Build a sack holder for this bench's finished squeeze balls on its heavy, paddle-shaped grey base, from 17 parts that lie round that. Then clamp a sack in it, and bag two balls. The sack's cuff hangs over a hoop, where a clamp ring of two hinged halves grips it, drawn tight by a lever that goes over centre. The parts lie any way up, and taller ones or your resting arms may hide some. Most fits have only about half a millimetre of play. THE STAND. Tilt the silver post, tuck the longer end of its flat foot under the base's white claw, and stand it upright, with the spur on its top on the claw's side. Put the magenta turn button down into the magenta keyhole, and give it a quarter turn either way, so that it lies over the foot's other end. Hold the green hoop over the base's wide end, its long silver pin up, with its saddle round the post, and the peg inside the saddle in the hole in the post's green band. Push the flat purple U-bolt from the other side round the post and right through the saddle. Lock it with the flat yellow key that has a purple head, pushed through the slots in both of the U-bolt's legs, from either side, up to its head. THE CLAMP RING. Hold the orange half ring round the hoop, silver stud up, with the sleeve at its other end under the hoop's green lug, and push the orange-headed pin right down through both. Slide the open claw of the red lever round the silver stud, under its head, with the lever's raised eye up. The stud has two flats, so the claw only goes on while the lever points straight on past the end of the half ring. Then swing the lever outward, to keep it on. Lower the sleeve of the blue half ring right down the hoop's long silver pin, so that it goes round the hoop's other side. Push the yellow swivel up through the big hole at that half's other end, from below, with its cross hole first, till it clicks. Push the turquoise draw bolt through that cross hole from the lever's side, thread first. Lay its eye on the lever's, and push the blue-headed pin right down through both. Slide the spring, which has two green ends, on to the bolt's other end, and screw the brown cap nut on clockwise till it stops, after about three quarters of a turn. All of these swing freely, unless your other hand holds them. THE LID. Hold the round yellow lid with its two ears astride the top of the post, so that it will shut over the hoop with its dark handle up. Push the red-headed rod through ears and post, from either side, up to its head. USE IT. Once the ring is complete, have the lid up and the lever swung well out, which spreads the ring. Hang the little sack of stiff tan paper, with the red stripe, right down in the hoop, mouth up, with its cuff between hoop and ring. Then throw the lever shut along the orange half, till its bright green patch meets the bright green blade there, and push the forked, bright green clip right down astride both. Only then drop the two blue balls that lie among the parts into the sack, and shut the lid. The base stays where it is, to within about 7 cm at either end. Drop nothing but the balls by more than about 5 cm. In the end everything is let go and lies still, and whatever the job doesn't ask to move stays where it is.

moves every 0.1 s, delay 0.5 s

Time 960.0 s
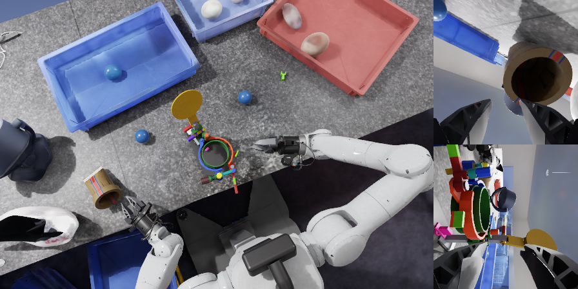C576 R530760312400503500497400504044e633696279 L404790263426508567442545431031e434740156

hold
L496502504
L493504509499501500500
L491505511
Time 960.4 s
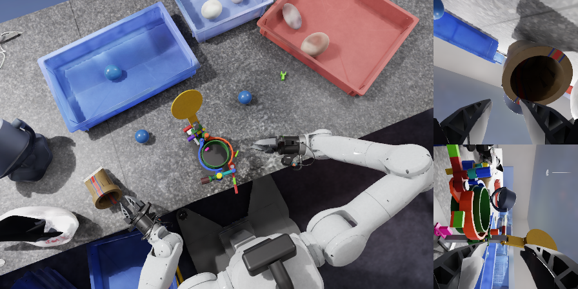C576 R530760312400503500497400504044e633696279 L403790262425507566443544430031e436743155

L493503507e510512498
L494503506499500501500e512513497
L492503505
L492502507
L493501508
L495502506
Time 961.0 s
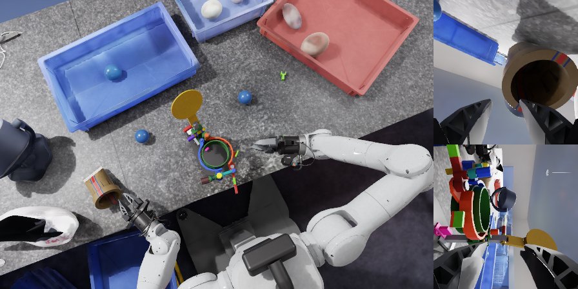C576 R530760312400503500497400504044e633696279 L401792266426508567442543431031e437745156

L495502505e507507499
L495502505e507508499
L494500503
L494500504
